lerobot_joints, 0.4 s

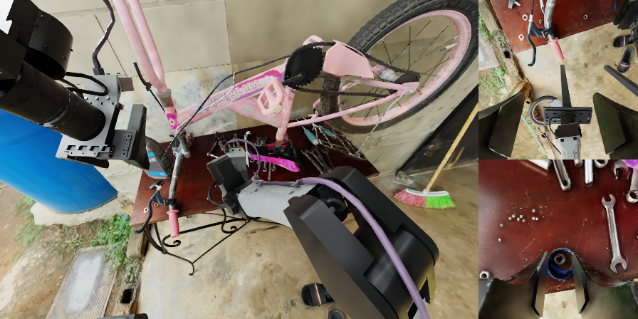R joints 44 123 77 5 29 23, 427 89 38, 81 12 -58, 15 -99 0, 30. L joints 11 84 109 -88 5 9, 268 274 313, 46 1 -89, 1 -100 0, 87. Camera 54 -2 558, 68 14 -72, 13 -99 -7
{"right_j1.pos": 44.4, "right_j2.pos": 122.8, "right_j3.pos": 76.8, "right_j4.pos": 4.9, "right_j5.pos": 28.6, "right_j6.pos": 22.5, "right_grip.pos": 35, "left_j1.pos": 11.2, "left_j2.pos": 84.4, "left_j3.pos": 109.2, "left_j4.pos": -87.6, "left_j5.pos": 5.0, "left_j6.pos": 9.3, "left_grip.pos": 100}

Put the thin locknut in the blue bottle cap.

{"right_j1.pos": 47.0, "right_j2.pos": 119.1, "right_j3.pos": 83.8, "right_j4.pos": -6.8, "right_j5.pos": 31.1, "right_j6.pos": 26.9, "right_grip.pos": 35, "left_j1.pos": 11.2, "left_j2.pos": 84.4, "left_j3.pos": 109.2, "left_j4.pos": -87.6, "left_j5.pos": 5.0, "left_j6.pos": 9.3, "left_grip.pos": 100}
